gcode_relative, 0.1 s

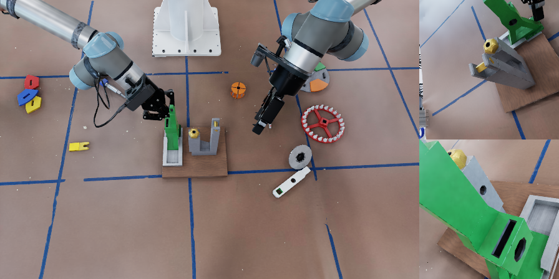R 428 -55 48, 36 61 -71, 44 -78 -45, 0. L 546 165 200, 47 -45 -76, -72 30 -62, 88. Camera 863 -5 804, -43 7 -90, 7 100 4

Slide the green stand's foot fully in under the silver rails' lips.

T1 G91 G1 X3.4 Y0.1 Z0.0
T2 G91 G1 X0.0 Y0.0 Z0.0 A0.0 B0.0 C0.0 S86.9
